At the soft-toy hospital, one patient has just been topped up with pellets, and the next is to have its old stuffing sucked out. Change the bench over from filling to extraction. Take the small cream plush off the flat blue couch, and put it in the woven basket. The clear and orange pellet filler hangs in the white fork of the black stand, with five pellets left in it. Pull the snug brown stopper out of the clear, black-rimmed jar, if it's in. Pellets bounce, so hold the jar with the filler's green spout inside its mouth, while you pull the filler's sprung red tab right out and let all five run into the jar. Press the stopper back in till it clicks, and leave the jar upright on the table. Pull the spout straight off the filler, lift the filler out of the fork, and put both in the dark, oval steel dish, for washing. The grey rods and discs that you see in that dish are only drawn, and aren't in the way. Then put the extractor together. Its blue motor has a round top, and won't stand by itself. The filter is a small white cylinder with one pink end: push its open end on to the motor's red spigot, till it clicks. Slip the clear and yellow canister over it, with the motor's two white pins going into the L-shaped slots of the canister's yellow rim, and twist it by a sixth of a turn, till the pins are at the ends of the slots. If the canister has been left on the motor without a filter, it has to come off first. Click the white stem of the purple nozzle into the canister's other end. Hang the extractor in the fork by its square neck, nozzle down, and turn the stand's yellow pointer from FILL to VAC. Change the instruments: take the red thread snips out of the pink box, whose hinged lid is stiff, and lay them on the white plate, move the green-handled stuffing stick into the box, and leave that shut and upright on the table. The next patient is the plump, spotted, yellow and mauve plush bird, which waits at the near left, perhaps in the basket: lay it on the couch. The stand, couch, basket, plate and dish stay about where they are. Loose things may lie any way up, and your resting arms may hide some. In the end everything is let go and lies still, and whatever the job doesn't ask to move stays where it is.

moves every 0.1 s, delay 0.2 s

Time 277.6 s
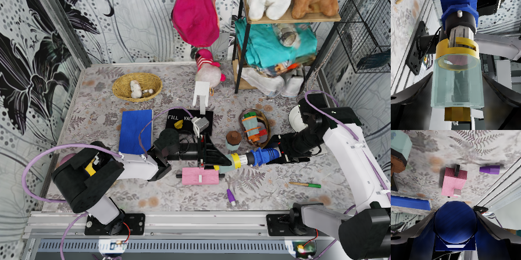C560 R555676324466594505517511402042 L525673319600504501504402483049

R506503500501499496490 L515498505
R506502500501499496490 L511499504
R506502500501499496490 L509500503
R506503501501499496490 L509499503
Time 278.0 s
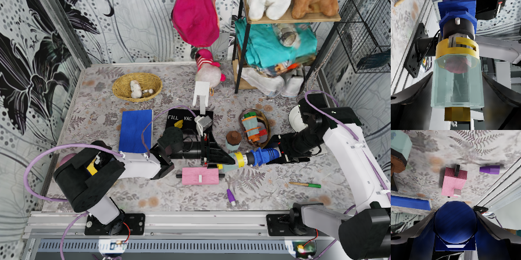C560 R555676324466594505517511402042 L527672320600505501505401484049

R506503501501499496490 L509499503
R506502501501499496490 L509498503
R506503501501499496490 L508498503
R506503501501499496490 L508498502
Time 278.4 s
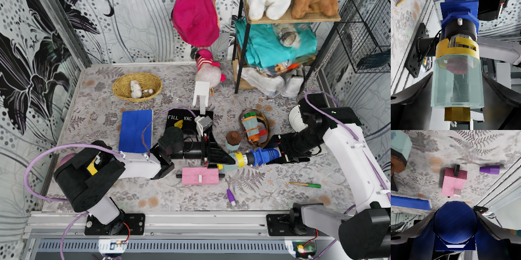C560 R555676324466594505517511402042 L527673320600506501506401484049

R506503501501499496490 L508498502
R507503501501499496490 L508498502
R506503501501499496490 L508498502
R506503501501500496490 L508498503
R506503501501500496490 L508498502
R506502501501500496490 L505498502
R506503501501499496490 L503499501
R506503501501499496490 L503499501
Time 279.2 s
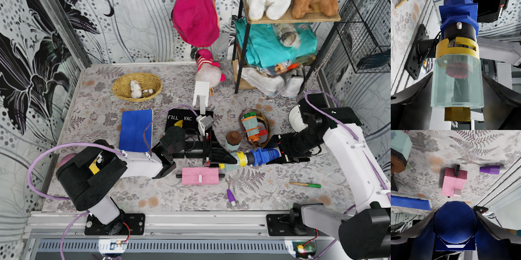C560 R555676324466594505517511402042 L529672320600505501505402483049

R506503501501499496490 L503499501
R506502501501500496490 L503499501
R506502501501500496490 L503499501
R506502501501500496490 L503499501
R506502501501500496490 L502499501
R506502501501500496490
R506502501501500497490
R505502501501499497490
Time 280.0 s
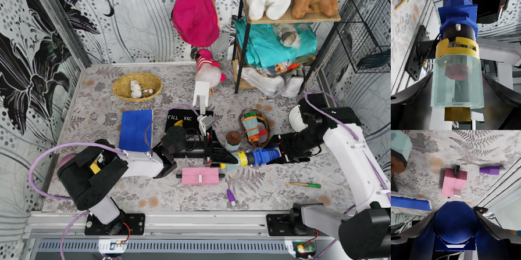C560 R556676324467594505517511402042 L529672320600505501505402483049

R505502501501499497490
R505502501501500497490
R505502500501500497490
R505502500501500497490
R505502500501500497490
R505502500501500497490 L503498501500500501490
R505502500501500497490 L505497501
R505502500501500497490 L507498501
R504502500 L507500500
R503501500 L505501501
R503501500 L503502502
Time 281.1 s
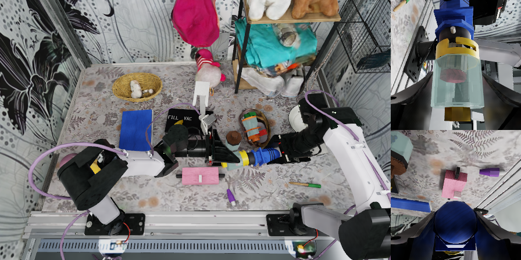C560 R556677325468595506517512402042 L531671321600505500505402482049

L501501501
hold
hold
R499499499500499501490 L504501503500499499490
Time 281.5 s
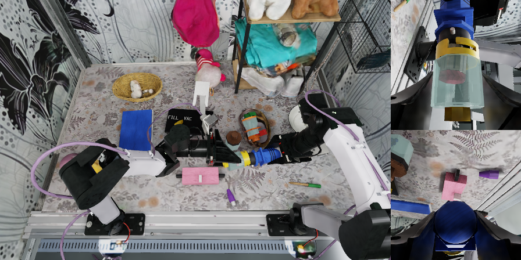C560 R557677325469595506518512402042 L532672321600506500506402482049

R496499498499499502490 L506503504501499497490
R496498498499499503490 L507502504504499497490
R493497497499499505490 L505499504508499498490
R491496496498498506490 L504496503511498499490
R489495496498499507490 L504494504514498499490
R489494495498499508490 L504494504515498500490
